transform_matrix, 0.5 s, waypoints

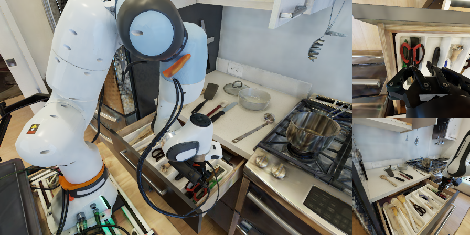R 363 -121 -67, 7 10 -99, -7 99 10, 39. Camera -34 -491 652, 51 62 -60, 76 -65 -3
matrix: -0.995 -0.073 0.069 0.363 -0.066 0.992 0.104 -0.121 -0.076 0.099 -0.992 -0.067; gripper: 0.039

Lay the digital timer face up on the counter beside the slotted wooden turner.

matrix: -0.982 -0.106 0.157 0.336 -0.081 0.985 0.154 -0.157 -0.171 0.138 -0.975 -0.057
